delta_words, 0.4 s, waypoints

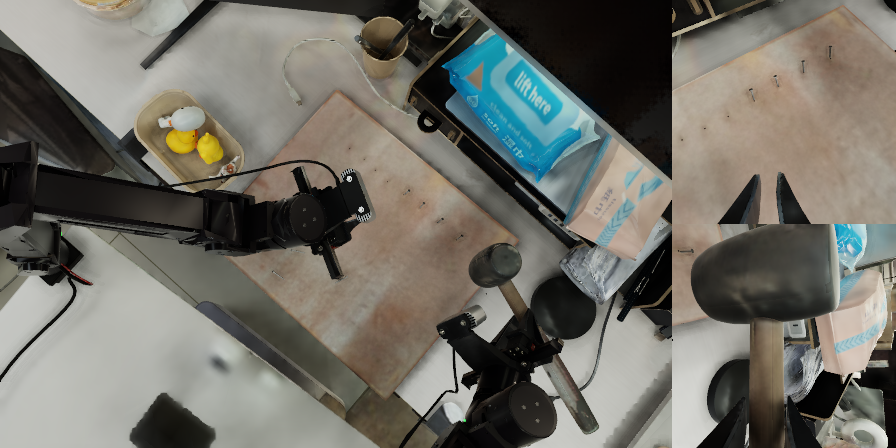R 256 871 26, 42 52 74, 51 -81 29, 20. L 29 939 182, 70 68 23, 33 -3 -94, 12. Camera 1022, 0 98 18, 100 0 0

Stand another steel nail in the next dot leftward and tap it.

R right 0 tipaway 0 close 20 L left 11 down 14 near 47 tipnear 10 ccw 3 tipleft 26 open 1
